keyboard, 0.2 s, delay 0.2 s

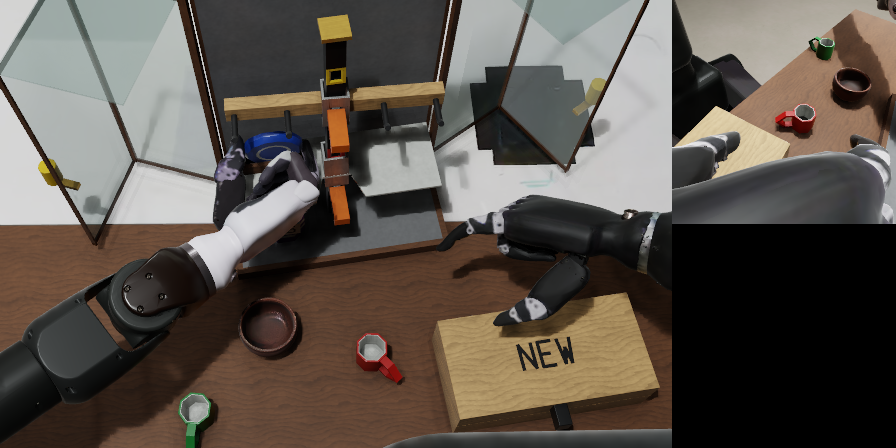R 138 736 316, -72 49 -50, -60 -7 79, 80, tips -26 74 166, -26 170 168, -36 102 114, -47 103 106, -63 105 95. L -70 720 468, -15 -3 99, 93 33 15, 61, tips 14 94 156, 12 174 153, 27 113 100, 43 111 100, 65 111 101. Camera 858, 0 89 46, 100 0 0

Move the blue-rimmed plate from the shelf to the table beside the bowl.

R> r14 s7 q1 j3 z5 L> a1 r3 x17
